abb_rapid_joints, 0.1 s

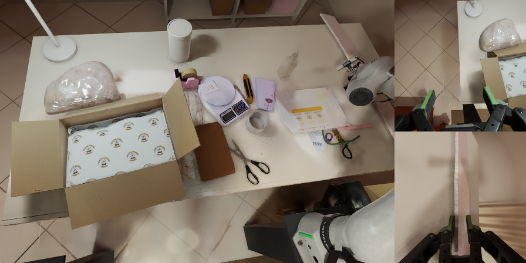R joints -14 46 -20 -103 -151 154 106, 595 -921 37, 54 -69 -49, 7 -54 84, 28. L joints 5 -62 6 -159 2 127 10, 352 541 412, 49 1 -87, 1 -100 0, 91. Camera 109 -14 809, 37 -13 -92, -16 -98 8
T_ROB_R: MoveAbsJ [-14.2,46.3,-20.4,-102.9,-150.9,154.5,106.1], vmax, fine, tool0;
T_ROB_R: g_MoveTo 28.3;
T_ROB_L: MoveAbsJ [4.8,-62.2,6.5,-159.4,2.3,126.5,10.0], vmax, fine, tool0;
T_ROB_L: g_MoveTo 90.7;

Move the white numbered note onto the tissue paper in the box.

T_ROB_R: MoveAbsJ [-8.0,40.5,-22.7,-110.6,-142.8,152.7,102.3], vmax, fine, tool0;
T_ROB_R: g_MoveTo 66.4;
